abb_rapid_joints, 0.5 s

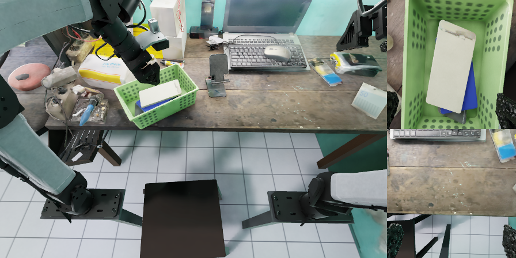R joints -13 77 98 -84 -7 -12, 276 -351 297, 46 2 -89, 0 -100 -2, 94. L joints -20 100 88 -61 11 33, 352 147 149, 19 -28 -94, -82 -57 0, 94. Camera -84 4 548, 51 1 -86, 1 -100 0
T_ROB_R: MoveAbsJ [-13.0,77.3,98.5,-84.4,-6.6,-11.6], vmax, fine, tool0;
T_ROB_R: g_MoveTo 94.0;
T_ROB_L: MoveAbsJ [-20.3,100.1,88.0,-61.1,11.4,32.9], vmax, fine, tool0;
T_ROB_L: g_MoveTo 94.0;

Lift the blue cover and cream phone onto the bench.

T_ROB_L: MoveAbsJ [-21.8,103.8,92.3,-64.9,10.1,34.7], vmax, fine, tool0;
